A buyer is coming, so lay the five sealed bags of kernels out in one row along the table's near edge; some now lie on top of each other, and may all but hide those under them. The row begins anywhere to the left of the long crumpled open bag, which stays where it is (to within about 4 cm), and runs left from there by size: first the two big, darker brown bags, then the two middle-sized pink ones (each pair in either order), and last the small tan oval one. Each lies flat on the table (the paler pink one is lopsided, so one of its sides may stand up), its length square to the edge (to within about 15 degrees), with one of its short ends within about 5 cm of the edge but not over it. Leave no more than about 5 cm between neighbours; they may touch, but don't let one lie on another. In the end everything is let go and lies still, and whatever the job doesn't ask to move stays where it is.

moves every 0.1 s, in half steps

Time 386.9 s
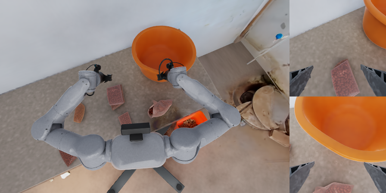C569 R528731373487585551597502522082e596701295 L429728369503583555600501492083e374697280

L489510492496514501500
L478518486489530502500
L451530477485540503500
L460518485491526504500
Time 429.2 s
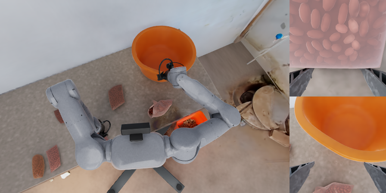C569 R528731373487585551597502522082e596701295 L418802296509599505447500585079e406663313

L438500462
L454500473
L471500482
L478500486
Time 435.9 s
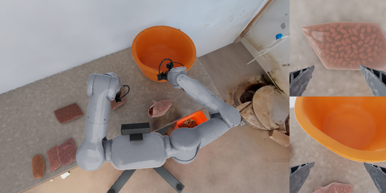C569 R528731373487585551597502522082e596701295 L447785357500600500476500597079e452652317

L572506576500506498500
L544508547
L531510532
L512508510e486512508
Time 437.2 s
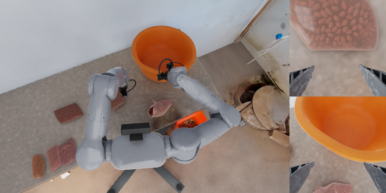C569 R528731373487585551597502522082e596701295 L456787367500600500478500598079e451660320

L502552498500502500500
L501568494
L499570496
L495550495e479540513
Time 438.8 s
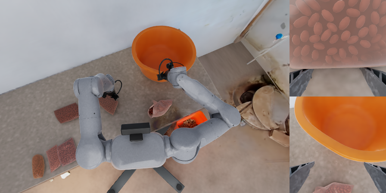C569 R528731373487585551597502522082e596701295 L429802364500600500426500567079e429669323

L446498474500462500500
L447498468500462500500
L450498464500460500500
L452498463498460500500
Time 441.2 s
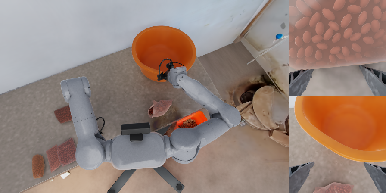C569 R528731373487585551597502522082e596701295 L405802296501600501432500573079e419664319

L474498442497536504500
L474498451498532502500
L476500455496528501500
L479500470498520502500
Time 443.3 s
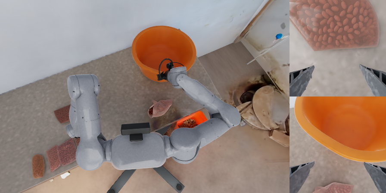C569 R528731373487585551597502522082e596701295 L402784287501600499447502585079e429654317

L451476522502450498500
L442476526504442499500
L438482525504436501500
L438486527504436503500
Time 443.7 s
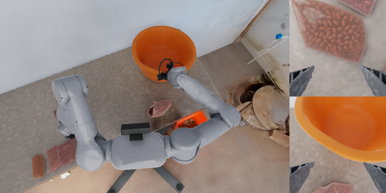C569 R528731373487585551597502522082e596701295 L391780291501600500417501555079e419646311

L440494526504436501500
L440498526506436499500
L441500524504436499500e459498478
L441500524504436501500e466504484
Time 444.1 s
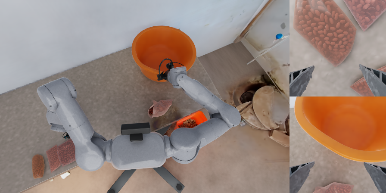C569 R528731373487585551597502522082e596701295 L379779296501600503401500511079e410644305

L437502521502438502500
L440502519502438500500
L441500524504438501500
L441500522504436501500
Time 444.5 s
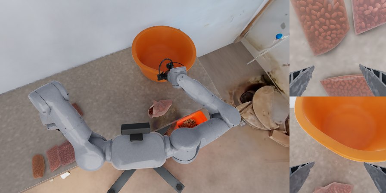C569 R528731373487585551597502522082e596701295 L367779299498600504406499465079e403644302

L441504522504436501500
L439506521504438501500e478522498
L443508524502438500500e481526505
L440510518500438502500
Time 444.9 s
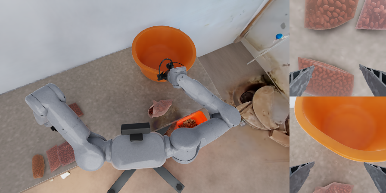C569 R528731373487585551597502522082e596701295 L355780304495600504433500426079e398648300

L441510520502438502500
L444508518502438500500
L443508520500438500500
L441510520500438502500
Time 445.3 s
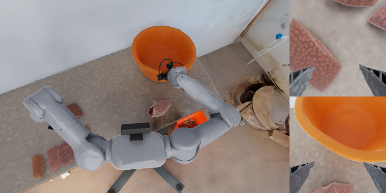C569 R528731373487585551597502522082e596701295 L343781308492600502474500403079e394653299

L441510520500440502500
L442510518500440500500
L441510520500438502500
L441510520500438502500e472548495
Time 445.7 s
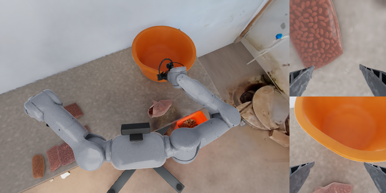C569 R528731373487585551597502522082e596701295 L331782312491600498520500402079e389661299

L441510520500438502500
L438510519500438502500
L450516517502450502500
L461520511502462502500
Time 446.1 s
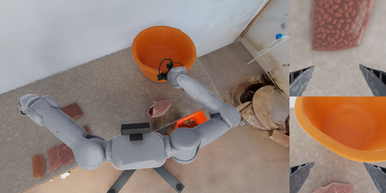C569 R528731373487585551597502522082e596701295 L321784316491599495557500418079e383671296

L481528503500480500500
L492534499
L499524494
L499510496
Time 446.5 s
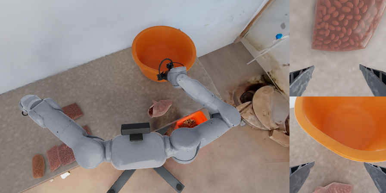C569 R528731373487585551597502522082e596701295 L319789316492599494561500421079e382678296

hold
hold
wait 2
L501522496
L500542498
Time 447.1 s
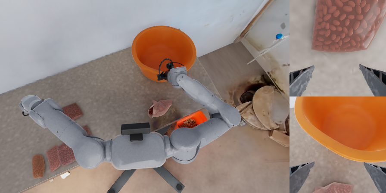C569 R528731373487585551597502522082e596701295 L319791316492599494561501421079e382680296

L501554494
L501554494
L504540499
L508526503
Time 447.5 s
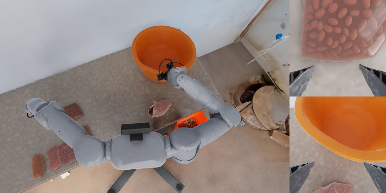C569 R528731373487585551597502522082e596701295 L320800316492599494561500421079e382688296

L515514519498506500500
L524508533500512500500
L531502550500526500500
L538500558500536498500
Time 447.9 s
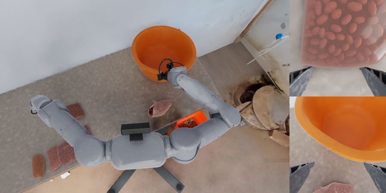C569 R528731373487585551597502522082e596701295 L324802322491599495551500414079e384689299

L543498563503540496500
L544500559503538494500
L547500555501538492500
L548500551501540492500
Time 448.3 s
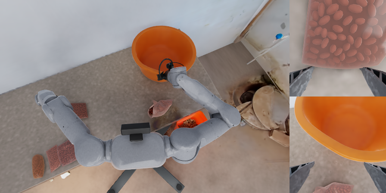C569 R528731373487585551597502522082e596701295 L333802334495600499526500403079e389688304

L553500546501540492500
L555500543501538492500
L560498539501538494500
L562498538499538496500
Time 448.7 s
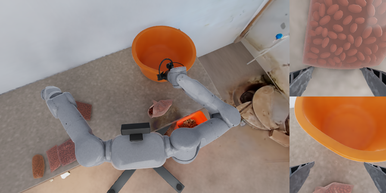C569 R528731373487585551597502522082e596701295 L344802342499600500499500400079e394686308

L567498533498540498500
L568498531500540498500e532470524
L572498519498540498500e533466522
L574498520500538498500
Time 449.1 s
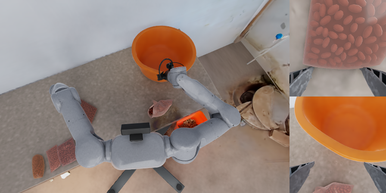C569 R528731373487585551597502522082e596701295 L357802347500600500471500404079e401681313

L574498516500538500500
L574496509500538500500
L560496503498532500500
L547498498498526500500
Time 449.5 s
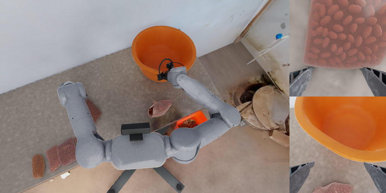C569 R528731373487585551597502522082e596701295 L369802349500600500448500414079e409676318

L531498498500518500500
L523498496500510500500
L510498500
L504498501
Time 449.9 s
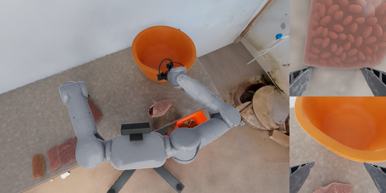C569 R528731373487585551597502522082e596701295 L373802348500600500443500418079e411675319

hold
hold
L511498498500506500500
L519498495500510500500
L543498487498520500500
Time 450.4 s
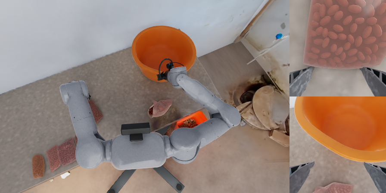C569 R528731373487585551597502522082e596701295 L376802347500600501439500421079e413673319

L560498481498528500500
L567500469498526500500
L562500460500520500500
L554498447498510498500
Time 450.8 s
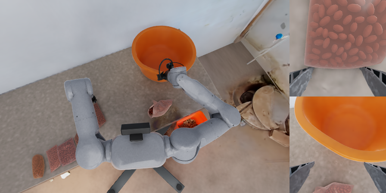C569 R528731373487585551597502522082e596701295 L387802341500600501427500432079e420668320

L550498440
L546498439
L550500440
L550500440
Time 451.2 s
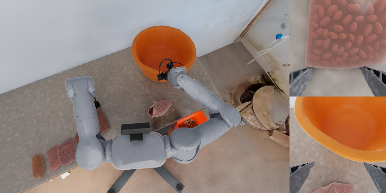C569 R528731373487585551597502522082e596701295 L396802330500600500427500432079e423664320

L548498440
L548498440
L548498440
L542500451
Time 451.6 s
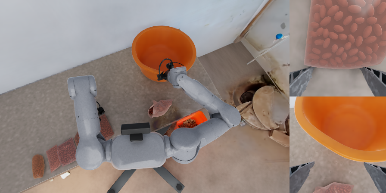C569 R528731373487585551597502522082e596701295 L404802319500600500427500432079e426661320

L532500461
L521498475
L516498481
L510500492
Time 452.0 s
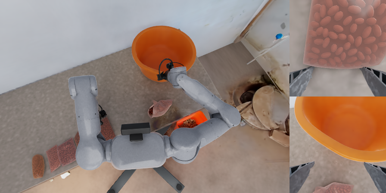C569 R528731373487585551597502522082e596701295 L408802314500600500427500432079e427661320

L507500497
hold
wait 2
L499496504
L495492507
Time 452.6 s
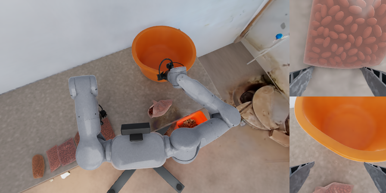C569 R528731373487585551597502522082e596701295 L408801314501600500427500432079e428660320

L485470516
L476452522
L465430536
L460418543
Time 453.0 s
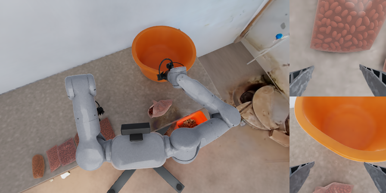C569 R528731373487585551597502522082e596701295 L404791318501600498427500432079e428652317

L452410552
L451410554
L457424549
L462436544
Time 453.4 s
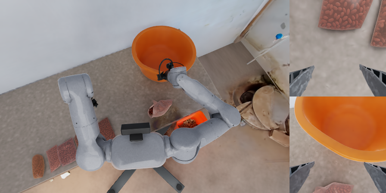C569 R528731373487585551597502522082e596701295 L396776327501600499427500432079e429642311

L472456530
L480470521
L488486508
L493494505
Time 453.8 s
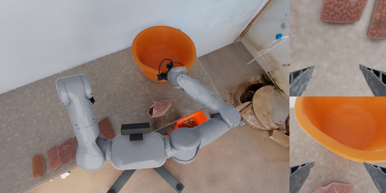C569 R528731373487585551597502522082e596701295 L394771330501600500427500432079e429639309

hold
hold
hold
hold
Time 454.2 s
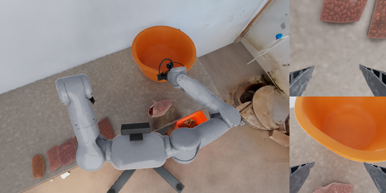C569 R528731373487585551597502522082e596701295 L393771330501600500427500432079e429639309

hold
hold
hold
hold
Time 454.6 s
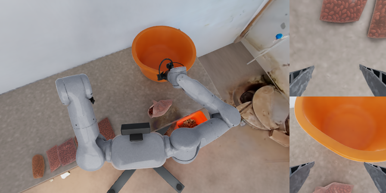C569 R528731373487585551597502522082e596701295 L393770330500600500427500432079e429639308

hold
hold
hold
hold
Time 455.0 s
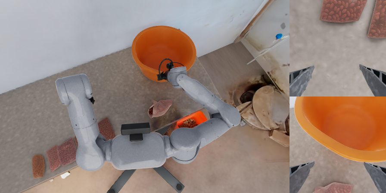C569 R528731373487585551597502522082e596701295 L393770330500600500427500432079e429639308

done
